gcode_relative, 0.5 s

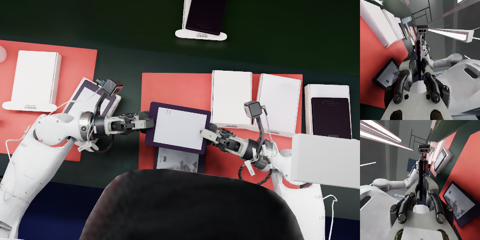R 309 -46 189, 25 97 7, 29 0 -96, 9. L 318 94 186, 18 -98 7, -28 1 96, 9. Camera 184 0 1004, 18 2 -98, 12 -99 0

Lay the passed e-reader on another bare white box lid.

T1 G91 G1 X0.2 Y0.0 Z0.4 A0.1 B-0.2 C0.0 S33.8
T2 G91 G1 X0.2 Y-0.4 Z0.4 A0.0 B0.0 C0.0 S0.0
